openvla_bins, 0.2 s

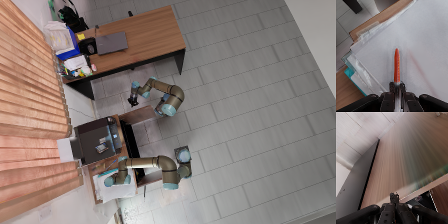R -388 -63 1769, -26 64 72, 89 45 -9, 0. L -457 605 1572, 1 20 98, -35 92 -18, 10. Camera 1727, 0 -19 -98

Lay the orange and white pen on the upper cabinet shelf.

128 128 128 128 128 128 0 128 126 118 128 128 128 1
